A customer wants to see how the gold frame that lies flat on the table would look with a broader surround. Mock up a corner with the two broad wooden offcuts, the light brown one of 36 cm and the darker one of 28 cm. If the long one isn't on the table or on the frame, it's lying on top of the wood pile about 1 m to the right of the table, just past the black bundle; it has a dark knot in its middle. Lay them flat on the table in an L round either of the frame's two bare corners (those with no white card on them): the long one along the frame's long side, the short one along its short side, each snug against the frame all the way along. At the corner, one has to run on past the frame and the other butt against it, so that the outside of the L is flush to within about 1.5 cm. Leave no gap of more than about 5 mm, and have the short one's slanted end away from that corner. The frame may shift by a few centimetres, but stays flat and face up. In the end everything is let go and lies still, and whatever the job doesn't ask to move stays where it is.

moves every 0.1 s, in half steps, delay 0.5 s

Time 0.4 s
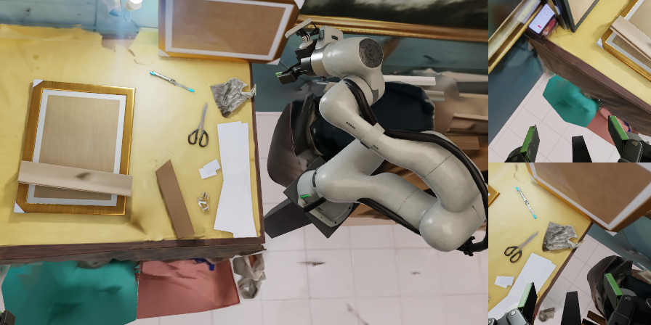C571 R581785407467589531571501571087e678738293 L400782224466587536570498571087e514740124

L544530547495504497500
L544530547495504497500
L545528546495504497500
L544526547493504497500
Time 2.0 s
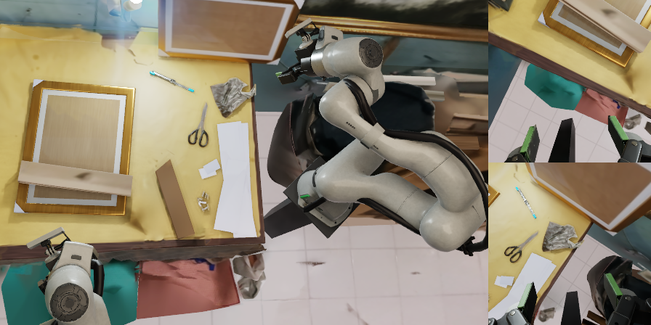C571 R581785407467589531571501571087e678738293 L438806261478595523580504560087e498722138

L542528547493506497500
L540528546494504495500
L542528547495504496500
L542528547495506497500
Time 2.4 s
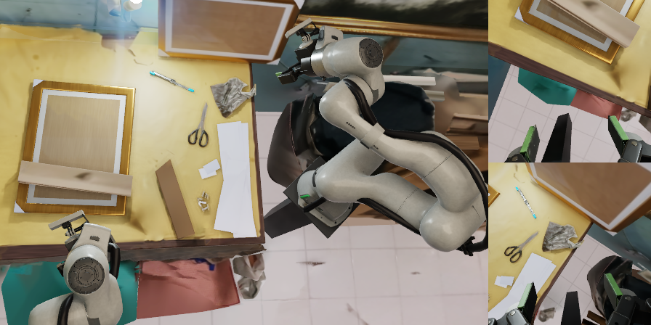C571 R581785407467589531571501571087e678738293 L448812270482597519583504555087e493717148

L542528547493506497500
L542528547493506497500
L542528547493506497500
L543528545493506497500
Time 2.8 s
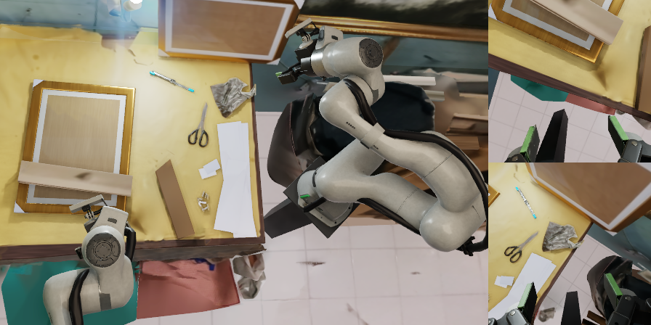C571 R581785407467589531571501571087e678738293 L457818280487598515585504552087e487714160

L542526547494506495500
L542528547495504496500
L543528545495504497500
L545528546495506497500
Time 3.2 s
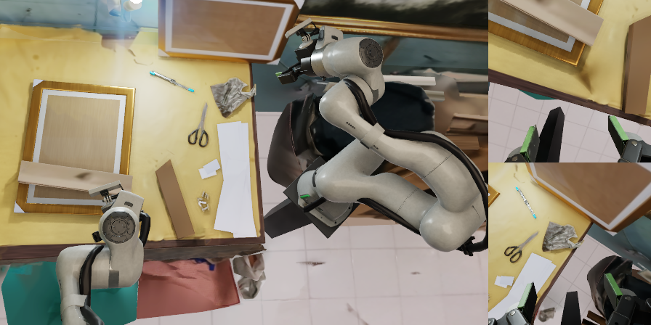C571 R581785407467589531571501571087e678738293 L467824289490599512588503547087e479712172

L544526547495504497500
L542528547495504497500
L543528545495504497500
L543528545495504497500
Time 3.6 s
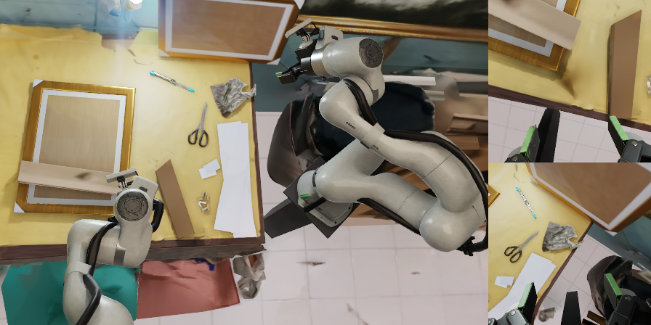C571 R581785407467589531571501571087e678738293 L476830298494599508590502544087e470714186

L542528547495504497500
L525516527
L519514525
L519512525500502500500
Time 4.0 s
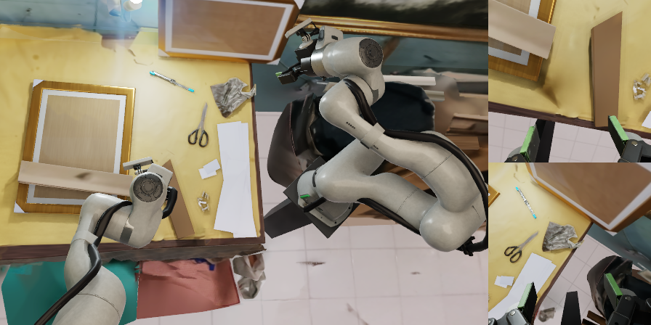C571 R581785407467589531571501571087e678738293 L485836308497600505592501540087e460719200

L530518530498504499500
L516516517
L507508514
L512506512
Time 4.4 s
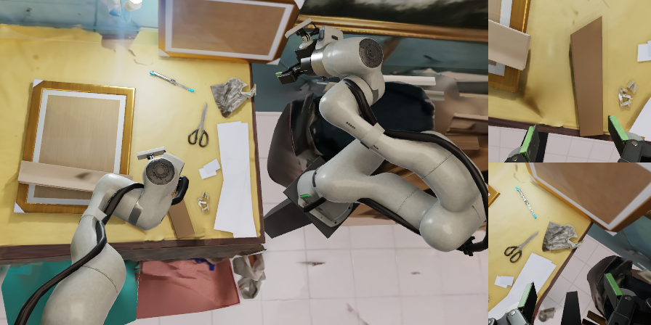C571 R581785407467589531571501571087e678738293 L493841315499600502592500538087e457726212

L516510514498500499500
L512510512
L506506512
L508506511
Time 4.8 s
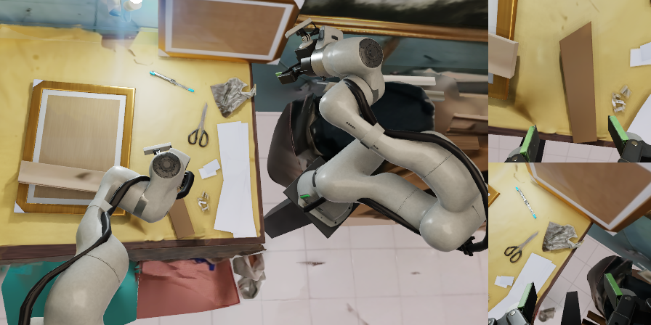C571 R581785407467589531571501571087e678738293 L497844319500600501593500537087e456730216

L511508510497502501500
L508508511
L504504506
hold
